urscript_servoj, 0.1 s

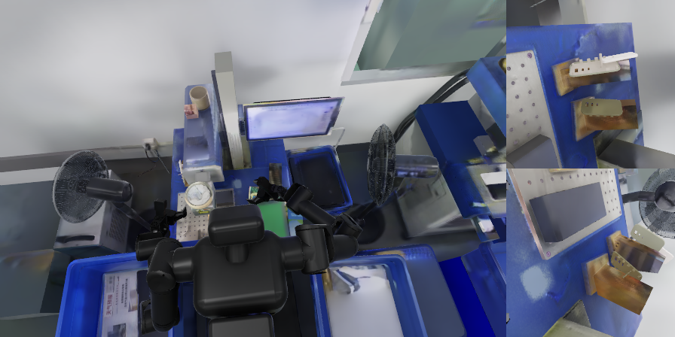R joints -15 -42 45 -100 -24 16 24, 411 -54 71, 37 77 -52, 91 -42 2, 100. L joints 30 13 19 -128 6 39 -29, 361 319 104, 79 -24 -57, -28 -96 2, 107. Camera -145 -48 1384, 46 -3 -89, -10 -100 -2
servoj([-0.2572, -0.7324, 0.7858, -1.7523, -0.4211, 0.2821, 0.4233]) # right
rq_move(15) # right
servoj([0.5265, 0.2329, 0.3374, -2.2423, 0.0988, 0.6759, -0.5046]) # left
rq_move(0) # left

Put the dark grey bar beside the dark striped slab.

servoj([-0.3631, -0.6957, 0.8442, -1.6839, -0.3789, 0.2665, 0.5806]) # right
